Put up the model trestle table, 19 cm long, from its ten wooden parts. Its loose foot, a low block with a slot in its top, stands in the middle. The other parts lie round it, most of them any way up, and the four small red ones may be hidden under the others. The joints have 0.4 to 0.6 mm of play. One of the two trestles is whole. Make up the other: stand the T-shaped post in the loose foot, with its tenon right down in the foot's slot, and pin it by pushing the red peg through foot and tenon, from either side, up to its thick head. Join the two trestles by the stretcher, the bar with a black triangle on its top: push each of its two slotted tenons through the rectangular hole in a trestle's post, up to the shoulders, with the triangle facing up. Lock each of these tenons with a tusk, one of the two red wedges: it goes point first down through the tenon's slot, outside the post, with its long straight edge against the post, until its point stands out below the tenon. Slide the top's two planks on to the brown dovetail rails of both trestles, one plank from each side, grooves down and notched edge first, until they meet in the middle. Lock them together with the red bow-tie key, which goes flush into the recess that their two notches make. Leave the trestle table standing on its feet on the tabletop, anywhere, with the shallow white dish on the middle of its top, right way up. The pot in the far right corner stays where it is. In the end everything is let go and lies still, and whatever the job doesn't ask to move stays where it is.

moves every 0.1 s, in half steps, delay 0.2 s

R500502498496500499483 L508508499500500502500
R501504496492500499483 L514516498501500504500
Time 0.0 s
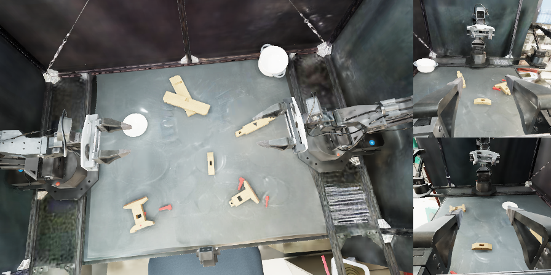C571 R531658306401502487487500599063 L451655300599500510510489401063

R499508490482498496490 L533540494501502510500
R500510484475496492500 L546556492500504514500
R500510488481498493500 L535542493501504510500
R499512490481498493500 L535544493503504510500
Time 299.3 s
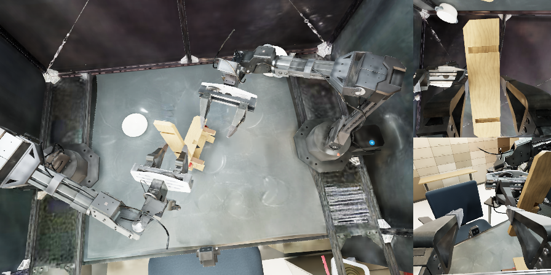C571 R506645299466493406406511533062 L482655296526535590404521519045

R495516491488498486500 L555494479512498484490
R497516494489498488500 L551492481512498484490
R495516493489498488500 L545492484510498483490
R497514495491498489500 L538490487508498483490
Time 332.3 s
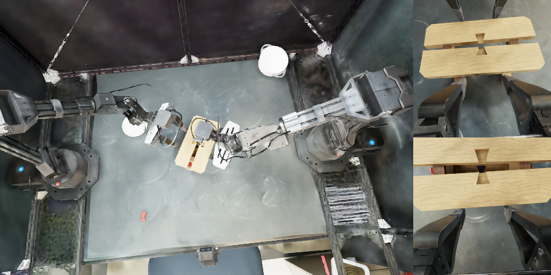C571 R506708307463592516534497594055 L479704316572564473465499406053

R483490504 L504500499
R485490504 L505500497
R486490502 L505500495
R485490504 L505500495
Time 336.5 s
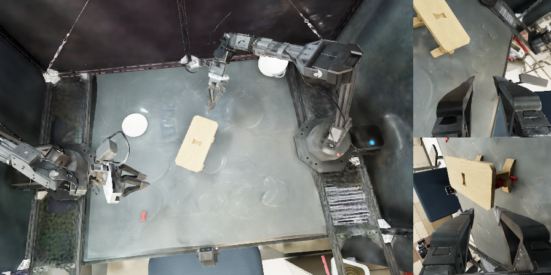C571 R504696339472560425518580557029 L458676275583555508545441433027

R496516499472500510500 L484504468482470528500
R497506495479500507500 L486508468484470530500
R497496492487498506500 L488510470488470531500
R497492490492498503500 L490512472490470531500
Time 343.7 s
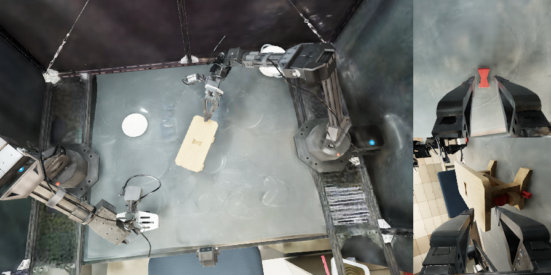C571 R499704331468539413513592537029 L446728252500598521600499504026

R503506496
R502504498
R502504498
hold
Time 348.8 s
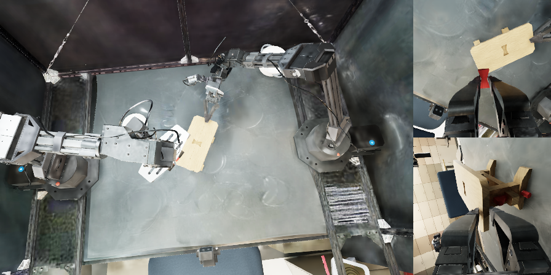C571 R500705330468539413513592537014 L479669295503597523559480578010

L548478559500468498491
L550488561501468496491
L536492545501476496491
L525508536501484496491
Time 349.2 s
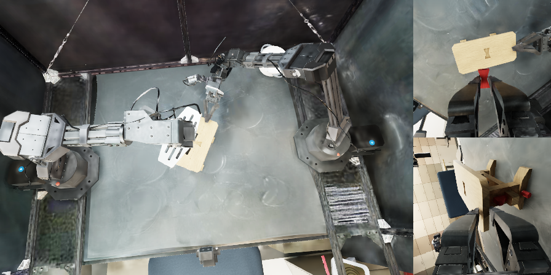C571 R500705330468539413513592537014 L487666304498597523543480588010

L522530527501488496491
L517550523501492494491
L508566517501496496491
L501546508
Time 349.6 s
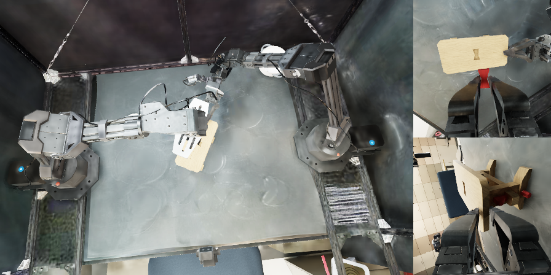C571 R500705330468539413513592537014 L492671311495597524534479592010

L499542504
L499546506
L501532508501498494491
L499526506499498494491
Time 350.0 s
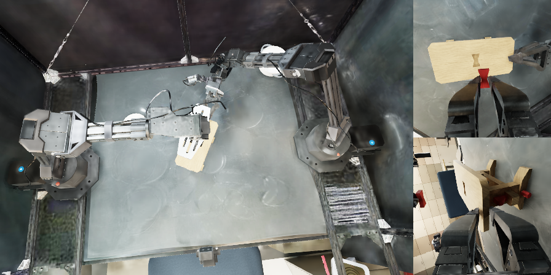C571 R500705330468539413513592537014 L492683313494597524533479592010

L499524504499498494491
L501522504499500494491
L501514504
L502510502
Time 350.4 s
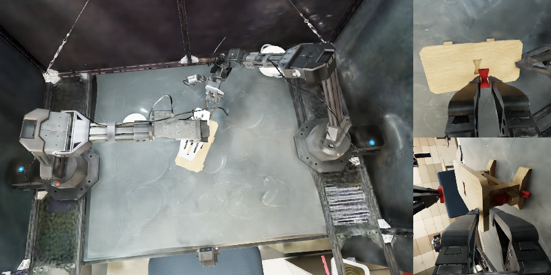C571 R500705330468539413513592537014 L492692314494597523533480592010

L502506500
L502506500
L502506500
L502506502
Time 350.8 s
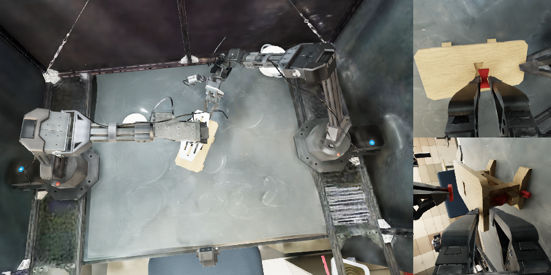C571 R500705330468539413513592537014 L492695314495597523533479592010

L502506502
L502506502
hold
hold
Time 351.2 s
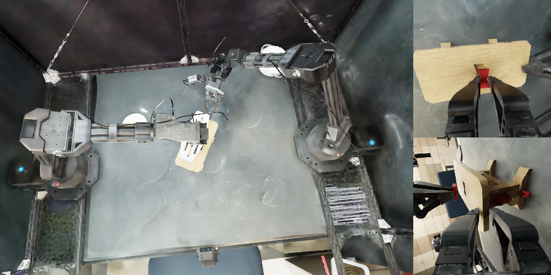C571 R500705330468539413513592537014 L492698314496597523533479592010

L502494502
L500494502
L500494502
L502494500
L502494500
L502492500
L502492500
L500494500
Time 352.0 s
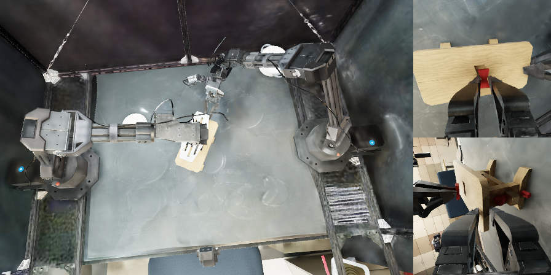C571 R500705330468539413513592537014 L492699314496597523533479592010

L500494500
L502494498
L500496500
L500496500
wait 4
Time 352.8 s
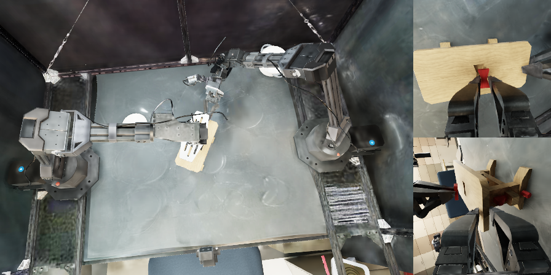C571 R500705330468539413513592537014 L492698314497597523532479592010

L500502498
L503506496
L503510496500502498491
L501514494
L501512494500504498491
L499508494
L499506492
L499504494
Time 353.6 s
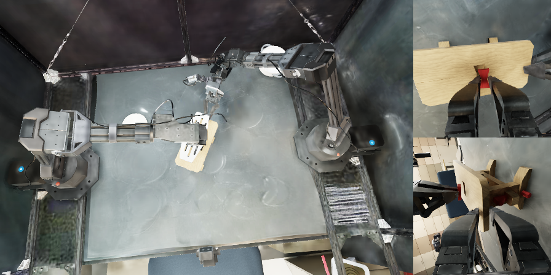C571 R500705330468539413513592537014 L492700314498597523533478592010

L499502494
L499502494
L499502494
L499500496
L499502496
L501500496
L501500496
hold
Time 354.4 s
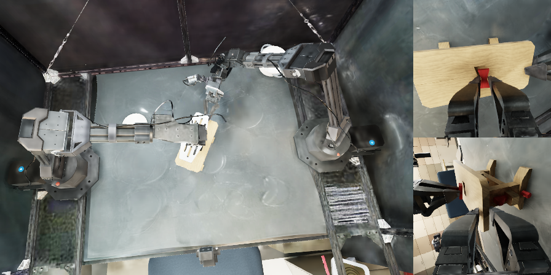C571 R500705330468539413513592537014 L492700314498597523533478592010

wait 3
L500502498
hold
L500506500
L500508500500502502491
L500508500
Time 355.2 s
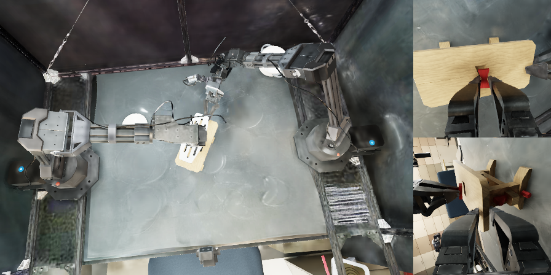C571 R500705330468539413513592537014 L492700314499597523533478592010

L500508500
L500508500
L500508500
L500508498
L500508500
L500510500
L500508500
L500506498
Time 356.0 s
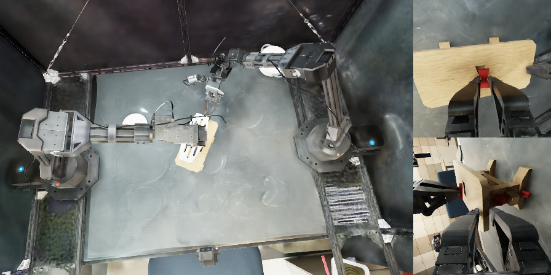C571 R500705330468539413513592537014 L492700314499597523534478592010

L498506500
hold
hold
hold
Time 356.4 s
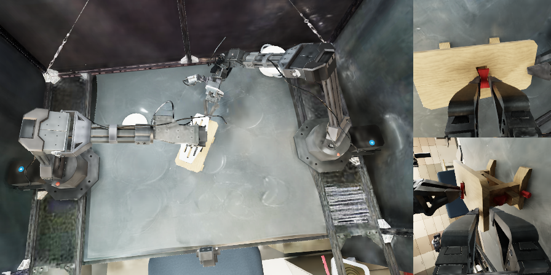C571 R500705330468539413513592537014 L492701314498597523534479592010

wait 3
L498500500
L494500497
L493498495
L491500495
L493500495
L494498499
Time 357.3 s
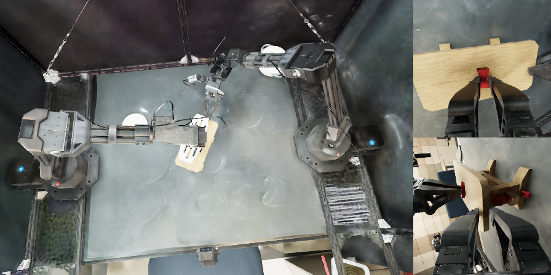C571 R500705330468539413513592537014 L492702314498597524535478591010

L496496497
L496496497
L496494499
L498496498
L498496498
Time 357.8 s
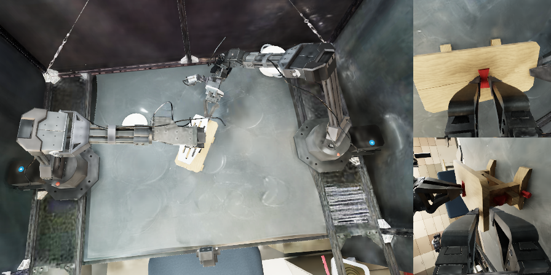C571 R499705330468539413513592537014 L491702314498597524535478591010

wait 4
L500500500497500504491
L500502500495500507491
L502502502488500512491
R501500504 L505506507486500516491
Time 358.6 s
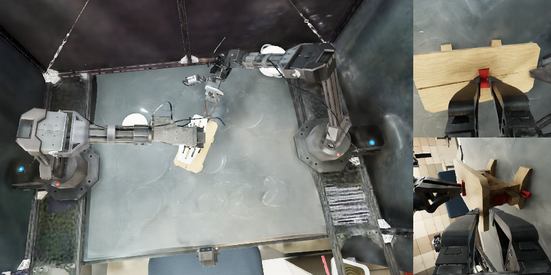C571 R499705330468538413512592536014 L490702313497597523534479592010

R501500504 L505510507483500518491
L507510511483500518491
L507510519488498514491
L507510519490498511491
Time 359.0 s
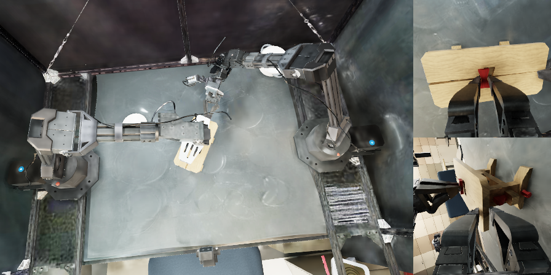C571 R499705330468539413513592536014 L490701311487598514537492593010

L508506517495498505491
L508506517
L508508515
L510506517
